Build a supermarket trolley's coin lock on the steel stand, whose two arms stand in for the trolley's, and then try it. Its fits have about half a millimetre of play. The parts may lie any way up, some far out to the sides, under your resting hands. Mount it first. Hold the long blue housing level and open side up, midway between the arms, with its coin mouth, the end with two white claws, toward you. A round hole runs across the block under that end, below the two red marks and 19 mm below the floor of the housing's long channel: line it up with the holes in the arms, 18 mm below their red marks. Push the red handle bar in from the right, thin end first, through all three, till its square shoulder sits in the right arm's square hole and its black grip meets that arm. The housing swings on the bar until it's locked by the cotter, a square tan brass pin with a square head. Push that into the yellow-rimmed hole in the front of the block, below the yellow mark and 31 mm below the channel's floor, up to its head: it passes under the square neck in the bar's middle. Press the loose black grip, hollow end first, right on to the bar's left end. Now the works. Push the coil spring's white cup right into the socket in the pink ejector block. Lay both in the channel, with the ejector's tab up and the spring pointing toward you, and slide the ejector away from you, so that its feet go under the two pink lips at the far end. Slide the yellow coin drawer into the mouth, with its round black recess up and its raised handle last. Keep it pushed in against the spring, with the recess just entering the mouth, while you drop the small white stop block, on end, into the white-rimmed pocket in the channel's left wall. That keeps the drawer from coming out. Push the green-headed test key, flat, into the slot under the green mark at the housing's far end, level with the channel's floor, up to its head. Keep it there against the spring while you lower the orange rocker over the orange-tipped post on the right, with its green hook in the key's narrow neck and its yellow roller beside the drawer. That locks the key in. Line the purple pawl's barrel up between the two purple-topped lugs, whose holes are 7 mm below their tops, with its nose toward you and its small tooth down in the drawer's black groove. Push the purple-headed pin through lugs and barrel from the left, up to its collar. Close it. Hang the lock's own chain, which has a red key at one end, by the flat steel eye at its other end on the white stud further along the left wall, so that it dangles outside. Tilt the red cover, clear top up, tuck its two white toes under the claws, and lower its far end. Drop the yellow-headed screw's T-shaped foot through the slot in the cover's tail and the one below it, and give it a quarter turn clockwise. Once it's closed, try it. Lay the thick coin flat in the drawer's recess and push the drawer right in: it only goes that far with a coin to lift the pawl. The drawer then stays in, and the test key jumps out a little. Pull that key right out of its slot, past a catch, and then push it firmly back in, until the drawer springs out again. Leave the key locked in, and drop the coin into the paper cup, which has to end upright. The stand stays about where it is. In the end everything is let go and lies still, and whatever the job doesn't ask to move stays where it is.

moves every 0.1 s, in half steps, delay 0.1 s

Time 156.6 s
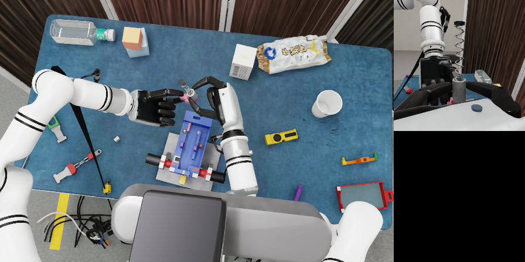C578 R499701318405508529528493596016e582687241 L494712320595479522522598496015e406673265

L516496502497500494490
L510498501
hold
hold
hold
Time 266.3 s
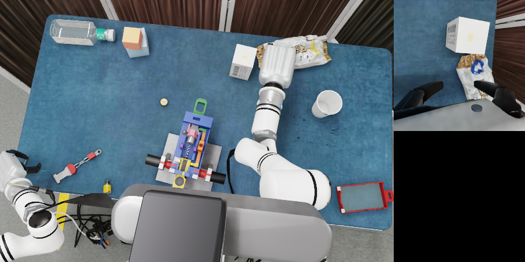C578 R552732349497595531515470594042e546653260 L384754284524592531413506549034e377683216

R542504483501524508500 L443520454497484508500
R529504489501516506500 L461514472499490506500
R528506481500518504495 L463518470498488504500
R535508472501524506495 L456522463499486506500
R539510468501526508500 L449526453497484506500
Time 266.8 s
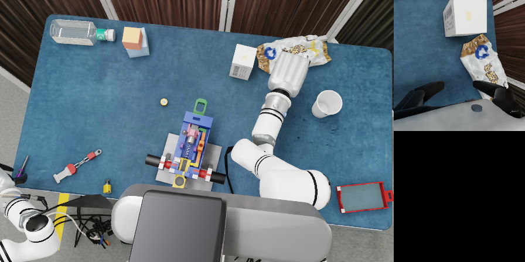C578 R560733343498594533535470589037e547654260 L371758274514594532407501536034e377684211

R544512461501530508500 L470540479496490504500
R549514452501536510500 L488556499498494502500
R533510466501524508500 L503542508
R530510465503524508500 L502516502
R539514452503532510500
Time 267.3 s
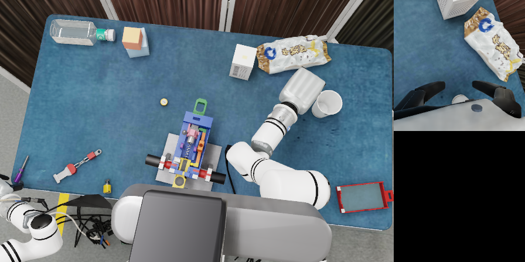C578 R569736335499594535555471578037e547656260 L367766271510594531405500531034e380688210

R532514460501524506500
R524514459501522506500
R526516447501528510500
R523516451499526508500
R523514451501526508494
